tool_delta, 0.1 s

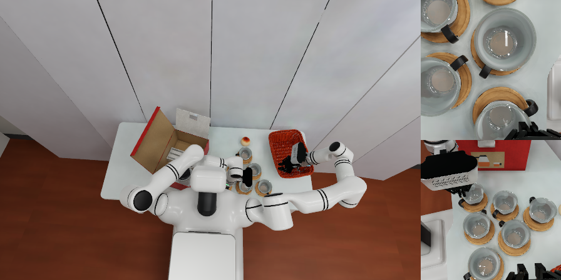R 367 1161 445, -49 86 13, 25 0 97, 17. L 82 1301 367, -11 99 1, -9 0 -100, 5. Camera 1355, 1 89 46, 100 -1 0

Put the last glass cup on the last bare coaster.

R500500500500499500511 L500500500500500500512
